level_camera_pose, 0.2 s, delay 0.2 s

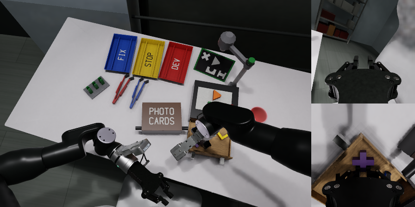R 168 831 170, 0 100 -1, -56 1 83, 10. L 32 687 -29, 76 1 -65, -57 -46 -68, 20. Camera 855, 0 93 37, 100 0 0
R542708293500600499444501583010 L508672243576501435443454432020

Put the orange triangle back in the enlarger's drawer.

R542708293501600500445500583025
